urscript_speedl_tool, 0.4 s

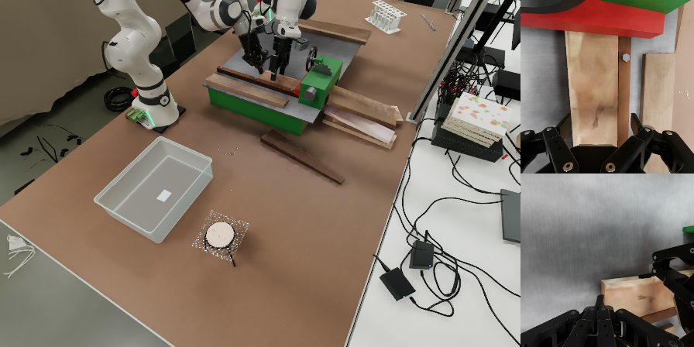R -6 735 1114, 33 92 -19, 82 -39 -43, 0. L 64 738 1060, -14 94 -31, -45 -34 -83, 88. Camera 868, -1 80 60, 100 1 0

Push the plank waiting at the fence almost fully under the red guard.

speedl(in_tool([0.001, 0.007, 0.004, 0.00, 0.00, 0.01]), a=5) # right
rq_move(254) # right
speedl(in_tool([0.001, -0.003, -0.001, 0.00, 0.00, 0.00]), a=5) # left
rq_move(0) # left
